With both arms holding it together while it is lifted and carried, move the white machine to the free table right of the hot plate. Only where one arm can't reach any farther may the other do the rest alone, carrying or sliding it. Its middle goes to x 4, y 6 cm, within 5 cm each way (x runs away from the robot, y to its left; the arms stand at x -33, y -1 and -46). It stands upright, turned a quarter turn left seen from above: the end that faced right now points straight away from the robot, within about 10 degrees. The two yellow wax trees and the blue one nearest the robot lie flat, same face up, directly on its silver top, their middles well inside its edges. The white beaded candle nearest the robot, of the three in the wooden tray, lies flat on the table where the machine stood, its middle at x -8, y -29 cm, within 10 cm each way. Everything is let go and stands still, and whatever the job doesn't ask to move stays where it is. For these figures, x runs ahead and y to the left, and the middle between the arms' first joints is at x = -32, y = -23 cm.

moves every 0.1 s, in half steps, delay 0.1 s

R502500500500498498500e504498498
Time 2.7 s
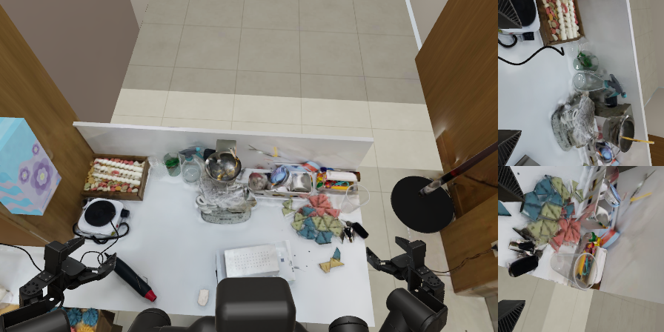C560 R615787342472558577594502533108e581777233 L397753327534558574591500459108e401750214

R506500500498496494500e517494493
R512498501495492486500e535484487
R516498501494486479500e552476480
R518498503492480473500e566464477
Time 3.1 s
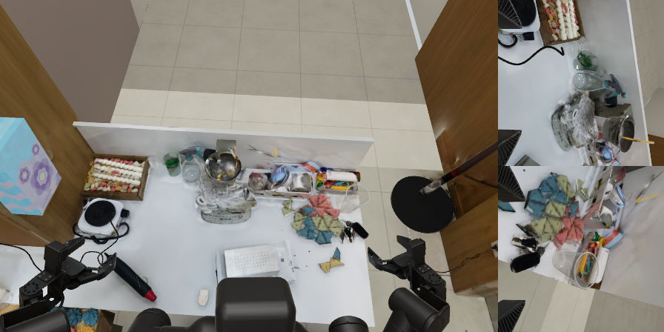C560 R616787342472561574593496537108e585775231 L397753327534558574591500459108e401750214

R518502503490478469500e576454474
R514502505489472467500e586442477
R506506506487466465500e592428481
R499510510487464463500e595416489
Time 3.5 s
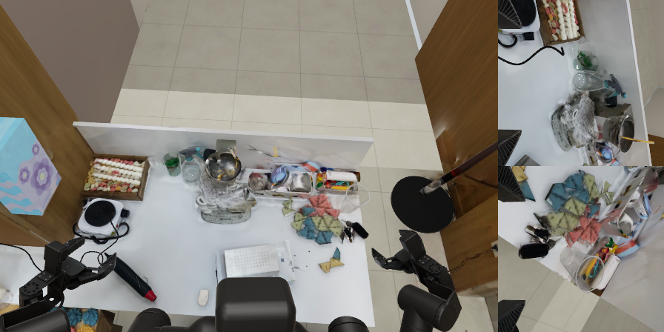C560 R619786344474571566582480554108e601765227 L397753327534558574591500459108e401750214

R487518509485460465500e594406499
R475524506483456467500e591398513
R464532503480454468500e584390527
R454540500478452472500e575388542
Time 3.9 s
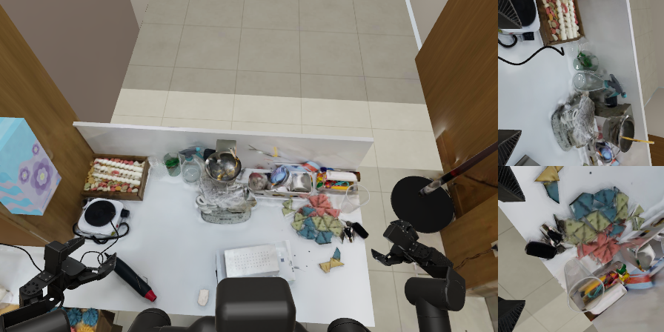C560 R616788346476582552556469576108e619746228 L397753327534558574591500459108e401750214

R444548494478450478500e564390557
R439554485479452480500e551394566
R436560477477454484500e538402577
R430564469477454488500e525412586
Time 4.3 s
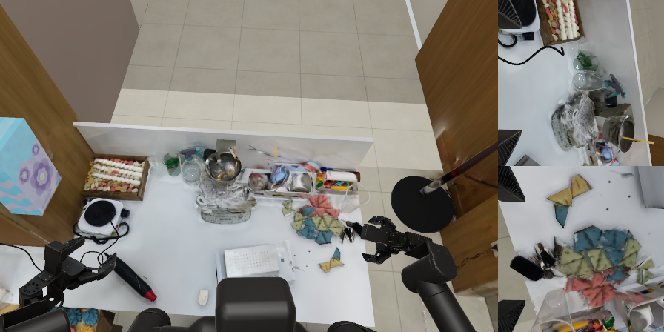C560 R604797346475592531522474594108e631725240 L397753327534558574591500459108e401750214

R433564463477458490500e515422591
R435562455476462494500e503436591
R439558453478464496500e495450586
R443552455482470499500e490460579
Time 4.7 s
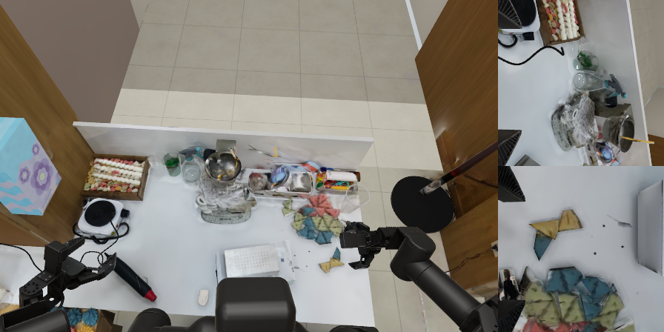C560 R589808339473596510493488599108e634710257 L397753327534558574591500459108e401750214

R453544458484476499500e487468569
R464532467488480499500e488478557
R472526472490486499500e489486541
R485516481492492499500e492494525
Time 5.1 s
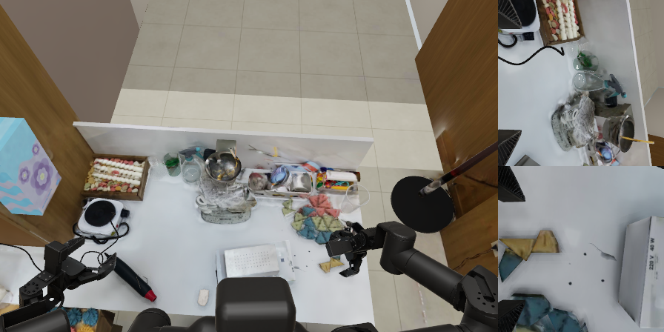C560 R580816331473596496477498597108e632704269 L397753327534558574591500459108e401750214

R495508492e497498510
hold
hold
hold
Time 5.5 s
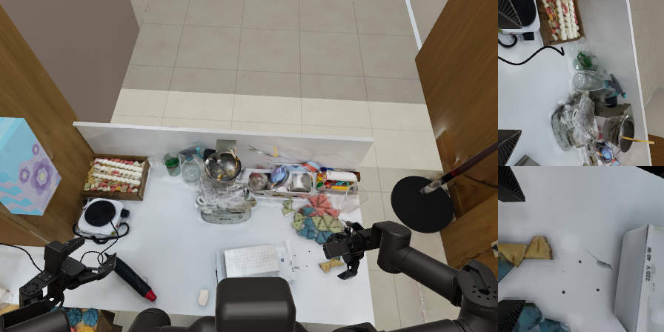C560 R579817330473596493474500597108e631704272 L397753327534558574591500459108e401750214

hold
R496506494500502500460
R491512487502504500460
R487518483502504500460
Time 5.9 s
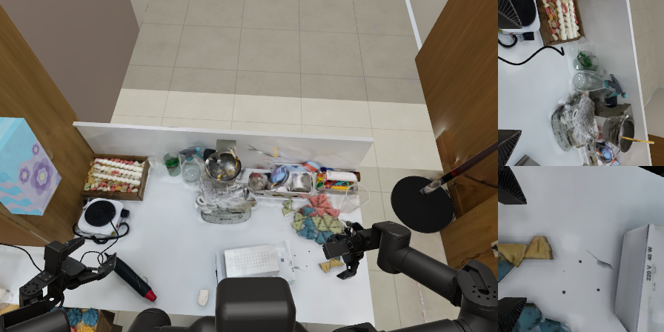C560 R578818329473596493475500597096e631704272 L397753327534558574591500459108e401750214

R489522481500504502464
R493524487498502500480
R497524492498502500489
R500524498
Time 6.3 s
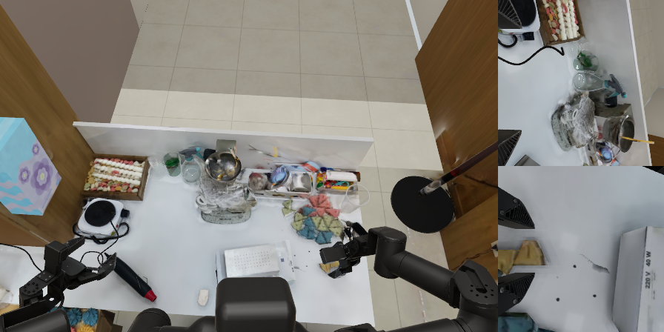C560 R576822327473596494477500597054e631705273 L397753327534558574591500459108e401750214

R502522498
R500512500
R500504500
hold
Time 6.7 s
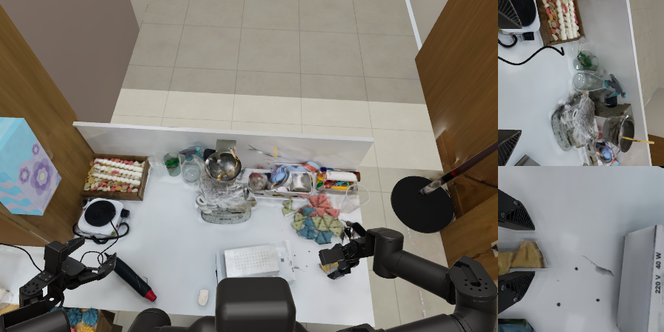C560 R577825326473596494478500597052e630705275 L397753327534558574591500459108e401750214

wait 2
R500504500
R500508500
R500510500
R500510500
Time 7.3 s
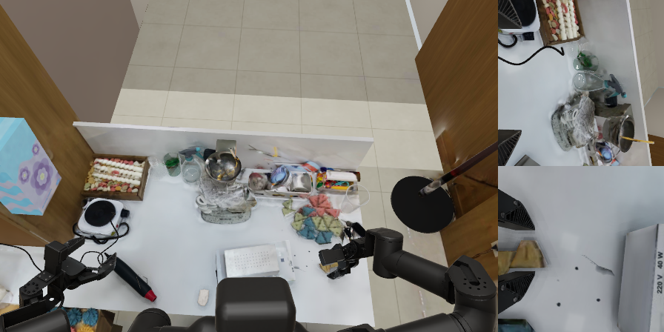C560 R577826327473596494478500598052e630705276 L397753327534558574591500459108e401750214

R500510500
R500510500
R500510500
R500510498
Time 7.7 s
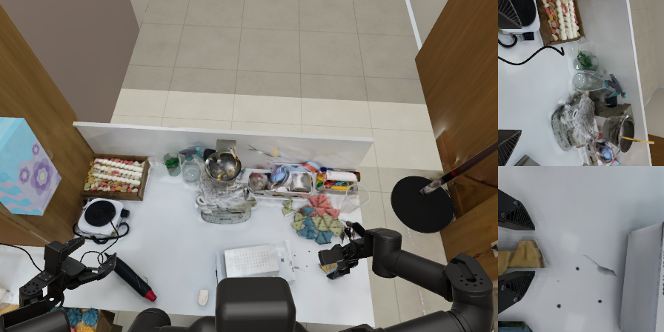C560 R577828327473596494478500598052e629706278 L397753327534558574591500459108e401750214

R498510498
R498510500
R500510500
R500508500
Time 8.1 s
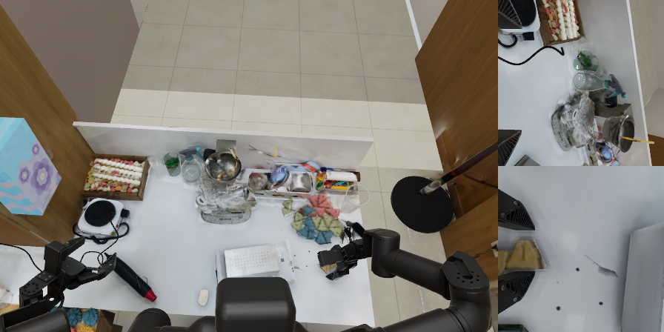C560 R577830327473596494478500597052e629706279 L397753327534558574591500459108e401750214

R500508500
R500500500
R500500500
hold
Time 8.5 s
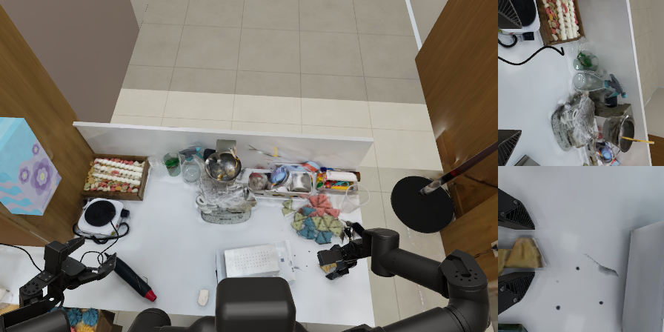C560 R576830327473596494478500597053e628706280 L397753327534558574591500459108e401750214

hold
R500496500500500500465
R500490500500500500465
R502492500500500500473
R502498500500500500487
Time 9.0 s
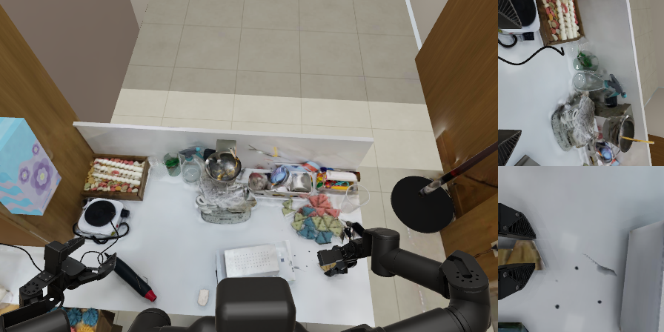C560 R576829327472596494478500597032e629706279 L397753327534558574591500459108e401750214

R500500498500500500487
R500500498500500500487
R498470498
R496442500
R464418503
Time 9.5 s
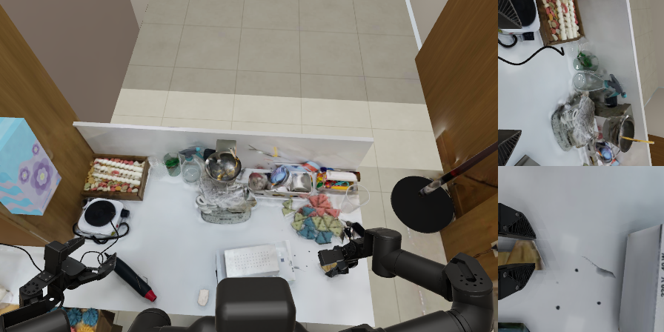C560 R576826326473596493477501597032e629705277 L397753327534558574591500459108e401750214

R436410503
R416402500502496502490
R414402499502494500490
R412404499504494500490
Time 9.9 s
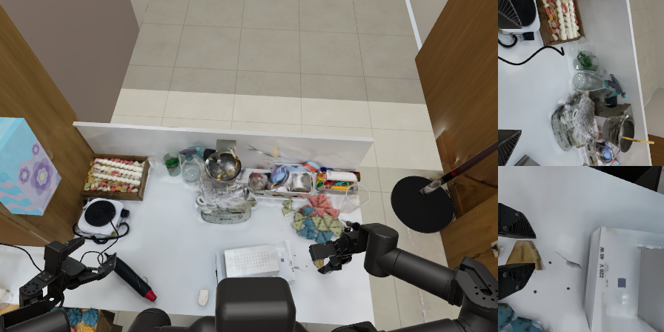C560 R564809325473596493478501598032e630701274 L397753327534558574591500459108e401750214

R412404499504494500490
R408412499502494500490
R404418501502492498490
R394434500504492498490
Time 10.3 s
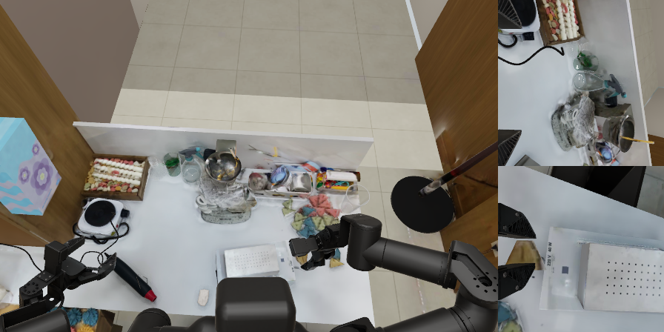C560 R544789324473596491475502597032e623690285 L397753327534558574591500459108e401750214

R388448499504492500490
R382470495502492500490
R378486499502494498490
R378498495500494498490
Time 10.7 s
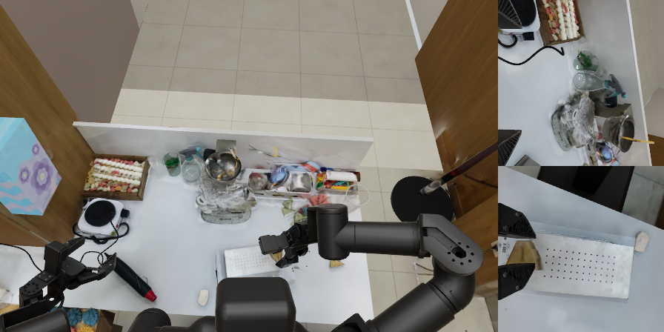C560 R523782324473596492473500596032e610683299 L397753327534558574591500459108e401750214

R382502495500494500490
R406504497
R426504496
R462504499
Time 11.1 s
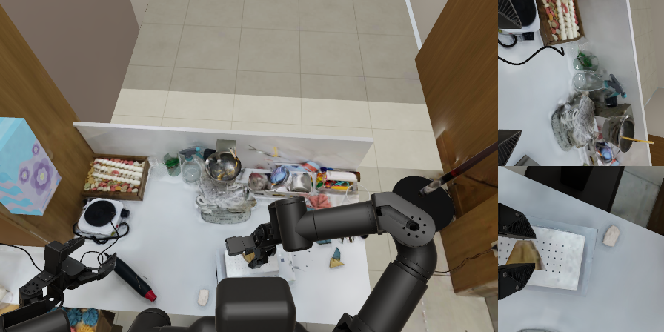C560 R502782323473596492470500595032e591681313 L397753327534558574591500459108e401750214

R486502499
hold
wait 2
R484508497
R465516491
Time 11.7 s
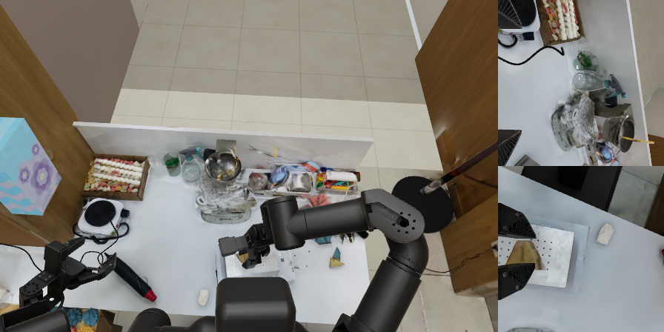C560 R499783323473596492470500595032e586681316 L397753327534558574591500459108e401750214

R467530489
R479538492
R492536495
R498530496
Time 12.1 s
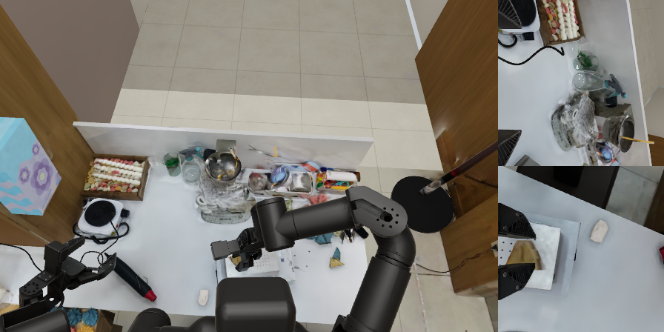C560 R493788322473596492470500595032e581684319 L397753327534558574591500459108e401750214

R500514498500500500519
R500504498500500500519
R500498500500500500516
R500498500500500500506
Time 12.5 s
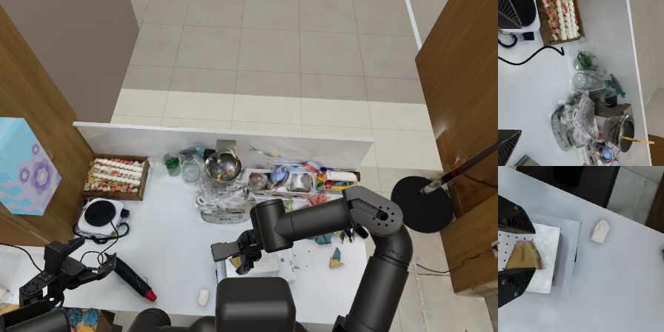C560 R493791321473596492470500595045e580686320 L397753327534558574591500459108e401750214

hold
hold
hold
R502470500
R502440498
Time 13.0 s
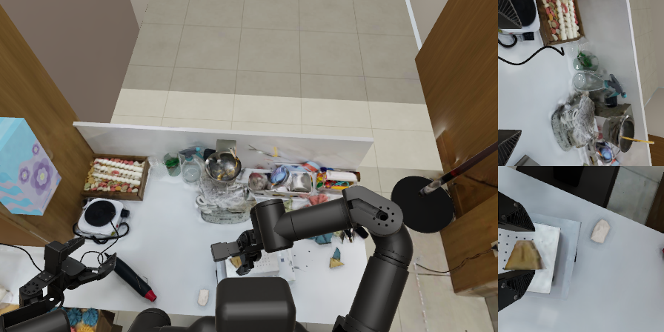C560 R494790321474596491470500595049e581685319 L397753327534558574591500459108e401750214

R536442507502524500508
R571462512502546500508
R593484511502554500514
R596492509502554500510
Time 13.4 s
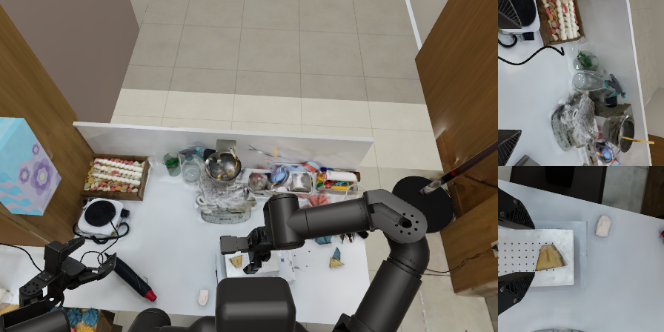C560 R503781322472596498491500600056e590681314 L397753327534558574591500459108e401750214

R600502508500554500514
R598504510500556500510
R596510505500556502514
R594516507500556502510
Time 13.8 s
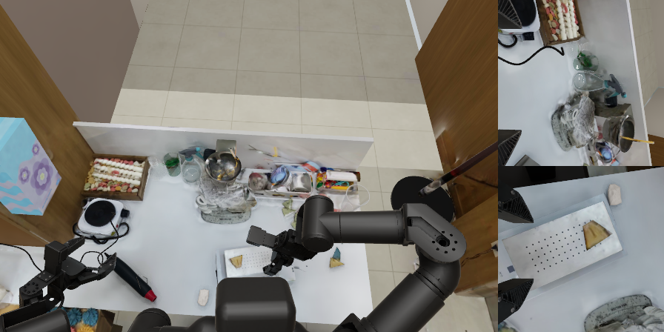C560 R522781324474596510531499595071e607683303 L397753327534558574591500459108e401750214

R594526503498556500509
R592532503498556500505
R590542503500556502500
R588548501500556502500
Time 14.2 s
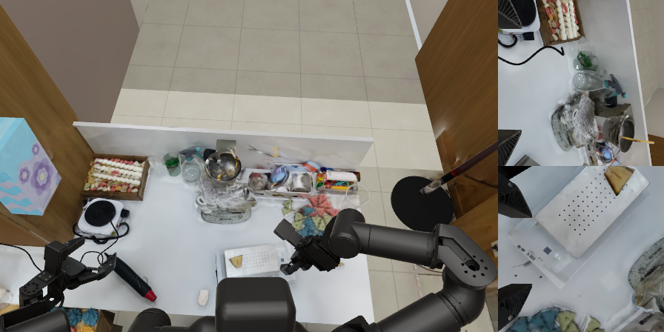C560 R541786326479596520566498575080e621689289 L397753327534558574591500459108e401750214

R587558497498556502500
R585564497496558502500
R585568497496558502500
R587568497498556502500
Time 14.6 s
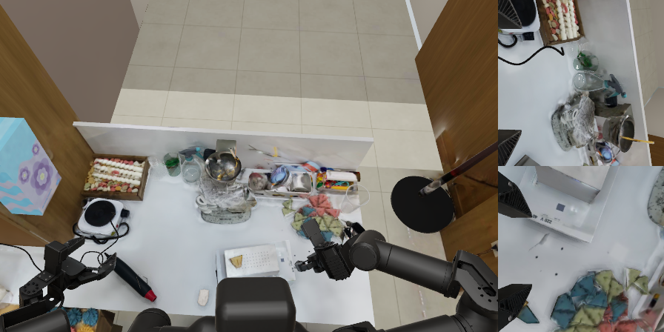C560 R558797328488596527590499543081e630700275 L397753327534558574591500459108e401750214

R589570497498556502500
R587570497498558500500
R585568497498556500500
R583566494498552500500
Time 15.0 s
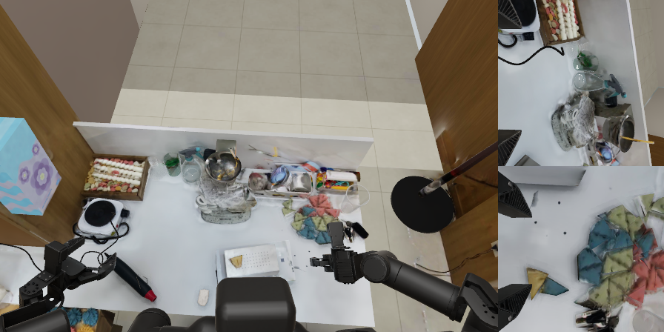C560 R576810329499595530600500504081e633708264 L397753327534558574591500459108e401750214

R569554495498542500500
R555544494498534500500
R529524494498518500500
R509512493
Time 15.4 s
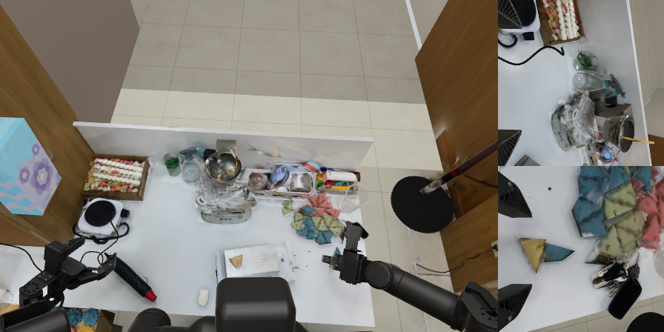C560 R588819329507595529597500477081e633710261 L397753327534558574591500459108e401750214

R500504496
hold
hold
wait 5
R501516510500502500489
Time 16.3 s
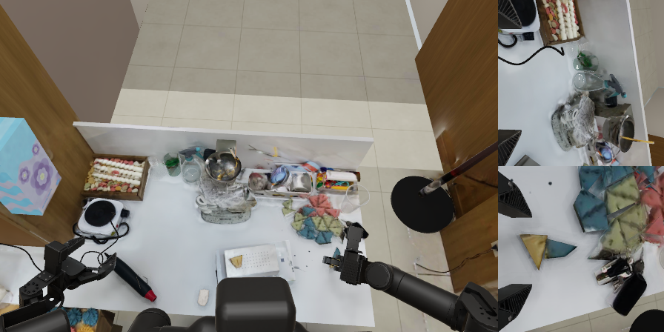C560 R589820328507596528597500476081e633711262 L397753327534558574591500459108e401750214

R503532518500504500489
R503536512498502500491
R502534502
R502532500
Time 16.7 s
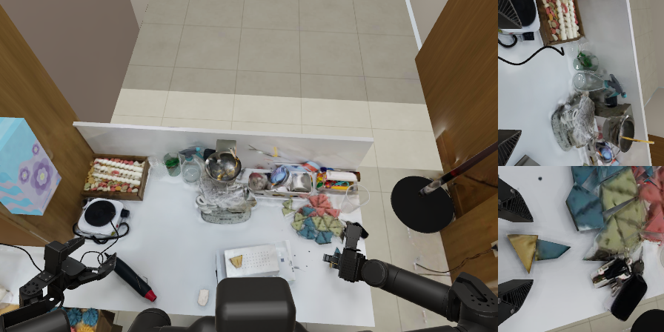C560 R589825332507596529596500474071e632710268 L397753327534558574591500459108e401750214

R500532498
R500518496500500500465
R500506496500500500465
R500500498500500500473
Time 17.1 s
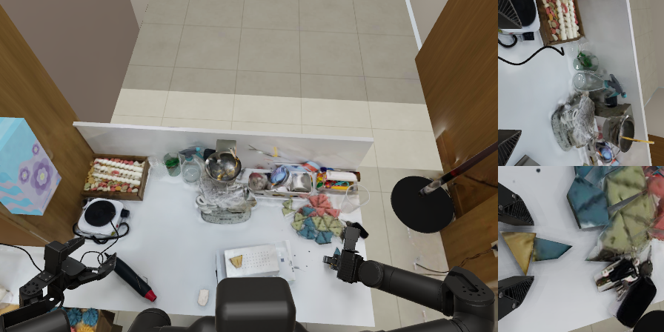C560 R589830332508596528596500474055e631711272 L397753327534558574591500459108e401750214

R500500500500500500490
R500500500500500500490
R498500498500500500490
R494468500500498500490
R490438499500494500490
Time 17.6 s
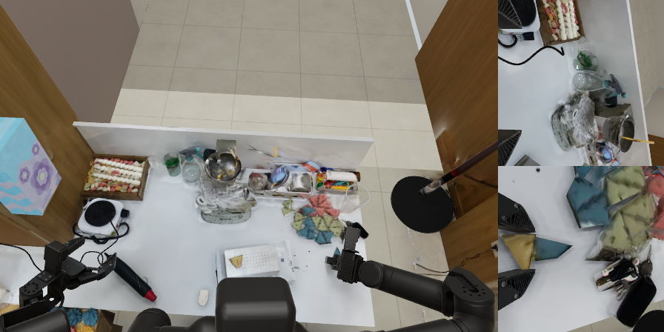C560 R589829331508596528597500474047e631710271 L397753327534558574591500459108e401750214

R453418506502476500490
R419414508502458500490
R399414506502448502490
R397414506504446500490
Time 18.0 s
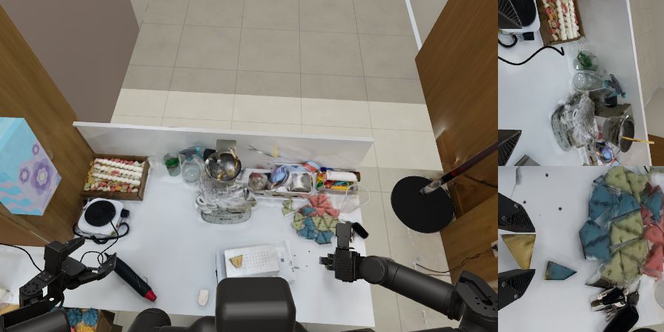C560 R578815329502596527600500495047e632707268 L397753327534558574591500459108e401750214

R395414506504444500490
R395414504504444500490
R395414506504444500490
R396416502502442500490
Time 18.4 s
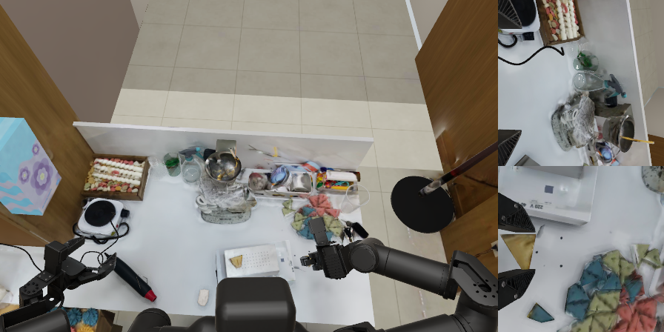C560 R557799329490596526594501533047e628699278 L397753327534558574591500459108e401750214

R396426502504442498490
R397434504504442498490
R398450502502442498490
R397460504504442498490
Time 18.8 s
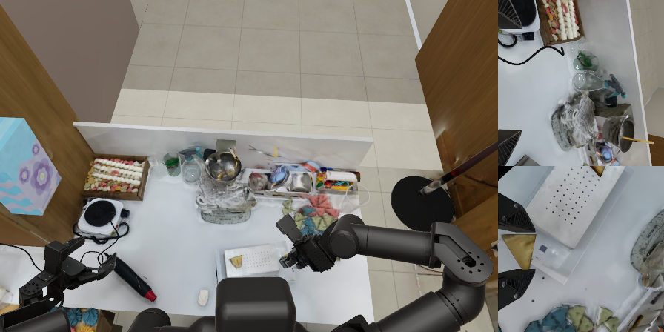C560 R536785327480596520573501568047e617686293 L397753327534558574591500459108e401750214

R398476502504442500490
R398488500502444500490
R410502497500450498490
R418508496502454498490
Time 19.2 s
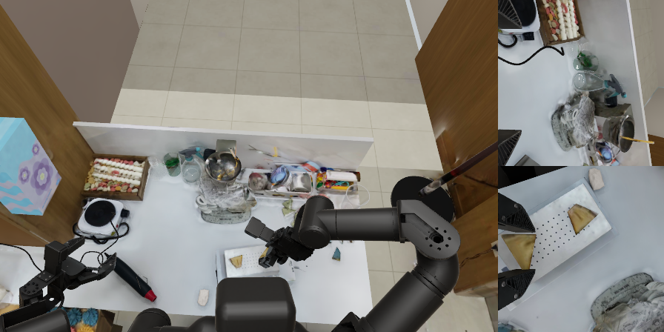C560 R515781327473596511540500592047e601679306 L397753327534558574591500459108e401750214

R444528498500470500490
R464546497500482500490
R486550497498492500490
R494544494
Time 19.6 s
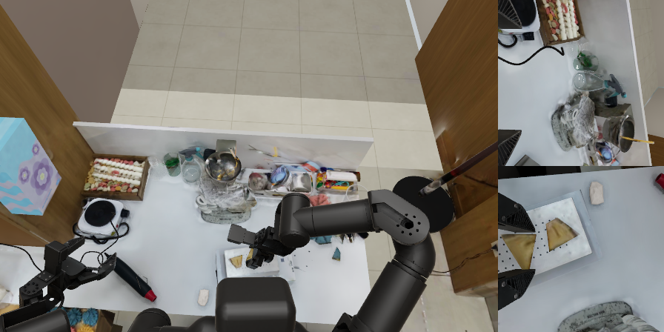C560 R505788327472596507521499598047e590680314 L397753327534558574591500459108e401750214

R500522498500500500522
R500506500500500500522
R498498502500500500518
R498498502500500500507
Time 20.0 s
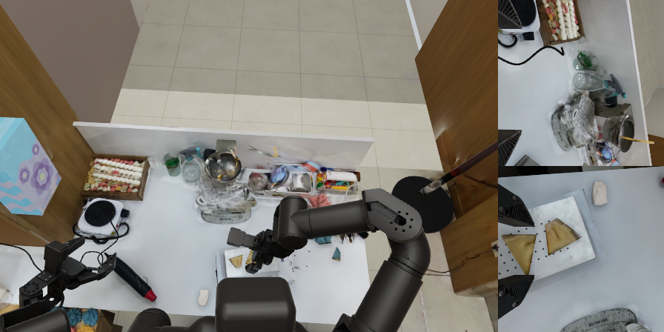C560 R505792326472596506521500598063e589683315 L397753327534558574591500459108e401750214

hold
hold
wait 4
R504468500500502500500
R506438500
